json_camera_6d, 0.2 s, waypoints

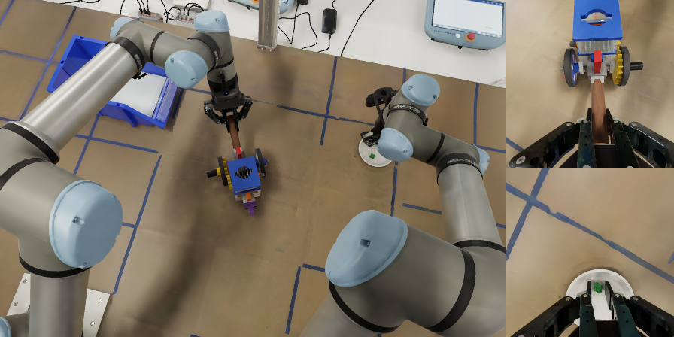R 377 -83 1026, 0 30 95, 96 -28 9, 24. L -58 -120 956, 11 67 73, -98 21 -4, 23. Camera 972, 0 -31 -95
{"right": {"position": [0.377, -0.083, 1.026], "rotation": [-0.292, -0.911, 0.291, 0.956, -0.278, 0.089], "gripper": 0.024}, "left": {"position": [-0.058, -0.120, 0.956], "rotation": [0.186, 0.709, -0.680, -0.976, 0.214, -0.044], "gripper": 0.023}}

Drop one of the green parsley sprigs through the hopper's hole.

{"right": {"position": [0.377, -0.081, 1.030], "rotation": [-0.292, -0.909, 0.297, 0.956, -0.278, 0.091], "gripper": 0.000}, "left": {"position": [-0.059, -0.120, 0.956], "rotation": [0.186, 0.710, -0.679, -0.976, 0.215, -0.043], "gripper": 0.000}}
